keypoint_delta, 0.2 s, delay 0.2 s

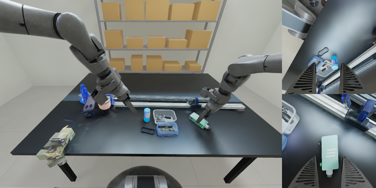R 408 550 537, -9 98 15, 86 0 51, 79. L -53 386 453, 34 91 25, -59 0 80, 79. Base. Camera 596, 0 55 84, 100 0 0

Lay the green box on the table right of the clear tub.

R498421472497500497504500501 L500500500498500504503500497 B500500500
